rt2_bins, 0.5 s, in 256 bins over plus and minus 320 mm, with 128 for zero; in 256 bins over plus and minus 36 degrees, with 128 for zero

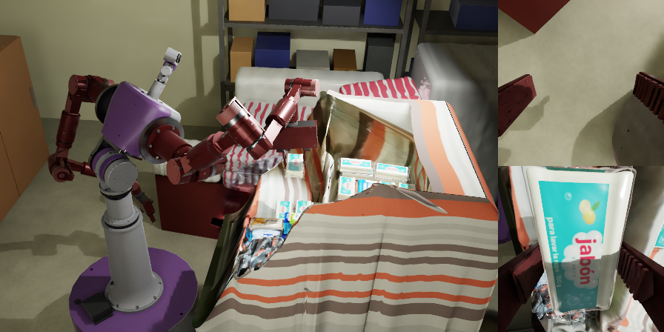R 453 -498 111, 8 -8 -99, 70 -70 11, 58. L 304 398 -616, 24 0 -97, -2 -100 0, 92. Base. Head -43 35. Camera -644 -1592 1156, 52 64 -56, 78 -63 0

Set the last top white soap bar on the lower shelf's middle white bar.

0 133 126 116 128 127 126 208 128 128 128 128 128 128 0 128 128 128 128 128
